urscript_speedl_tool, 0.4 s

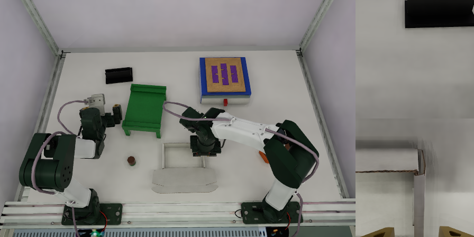R 85 909 371, -1 100 1, 100 1 1, 26. L -301 886 554, -7 41 91, 100 -2 8, 93. Camera 954, -1 87 50, 100 1 0

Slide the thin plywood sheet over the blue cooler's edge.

speedl(in_tool([0.033, 0.014, -0.147, -0.02, 0.07, 0.00]), a=5) # right
rq_move(119) # right
speedl(in_tool([0.000, 0.000, 0.000, 0.00, 0.00, 0.00]), a=5) # left
rq_move(0) # left
